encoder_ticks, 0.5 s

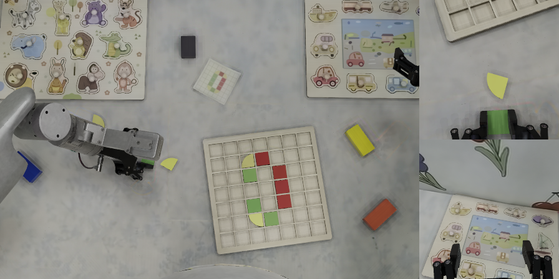R joints -5 12 25 -118 -14 53 54, 463 -322 202, 80 23 -55, 27 -96 -1, 71. L joints -16 51 43 -96 0 10 -64, 297 147 15, -7 -57 -82, -99 13 0, 23. Camera 146 19 1019, 19 1 -98, 4 -100 0
1996,2188,2337,706,1889,2655,2659,71,1871,2624,2537,951,2052,2160,1317,23

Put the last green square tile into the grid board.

1996,2188,2337,706,1889,2655,2659,71,1870,2631,2536,936,2051,2172,1314,19
